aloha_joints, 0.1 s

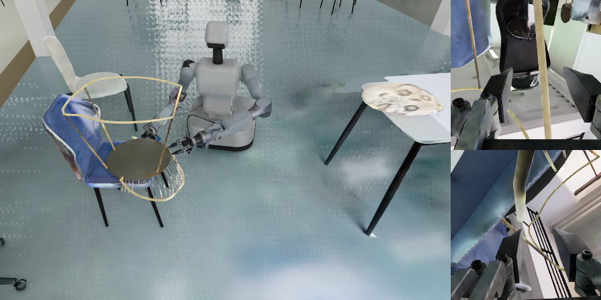R joints -86 69 52 68 -94 -12 75, 357 -476 382, 85 9 52, -44 67 60, 32. L joints -15 -66 62 -74 91 9 1, 724 -154 585, 65 -76 -3, 75 65 -16, 49. Camera 2007 307 1707, -76 -9 -64, -13 99 2
[-0.267, -1.159, 1.087, -1.288, 1.581, 0.153, 0.024, 0.49, -1.509, 1.208, 0.907, 1.187, -1.637, -0.203, 1.308, 0.32]

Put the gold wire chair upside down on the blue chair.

done
